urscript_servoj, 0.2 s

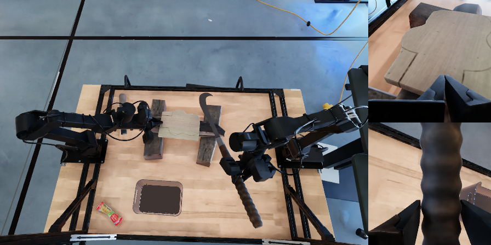R joints 15 82 77 -59 -28 -86, -161 -159 251, -56 26 -78, -17 89 42, 35. L joints 23 67 18 21 6 3, 109 144 129, 23 -85 -47, -96 -27 1, 0. Camera -302 25 1027, 42 1 -91, 2 -100 0
servoj([0.2688, 1.4318, 1.3480, -1.0267, -0.4930, -1.5051]) # right
rq_move(144) # right
servoj([0.4095, 1.1610, 0.3077, 0.3622, 0.1133, 0.0496]) # left
rq_move(255) # left

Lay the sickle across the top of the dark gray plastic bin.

servoj([0.2596, 1.3863, 1.2733, -0.8637, -0.4427, -1.4935]) # right
rq_move(255) # right
servoj([0.3799, 1.0743, 0.3473, 0.2706, 0.1161, -0.0369]) # left
